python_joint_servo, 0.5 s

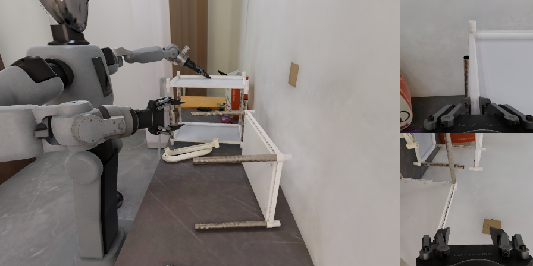R joints -126 17 87 123 -16 35 -6, 424 -223 424, 62 77 -15, 2 18 98, 61. L joints 149 -19 -117 -88 -72 36 28, 493 650 375, 85 -5 -53, -6 -100 0, 14. Camera 514 -856 646, -5 91 -41, 100 6 0
right.servo_j([-2.206, 0.299, 1.513, 2.153, -0.285, 0.609, -0.107])
right.gripper.move(0.061)
left.servo_j([2.596, -0.337, -2.046, -1.535, -1.255, 0.625, 0.482])
left.gripper.move(0.014)

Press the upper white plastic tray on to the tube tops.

right.gripper.move(0.062)
left.servo_j([2.644, -0.344, -2.028, -1.528, -1.283, 0.559, 0.461])
left.gripper.move(0.000)
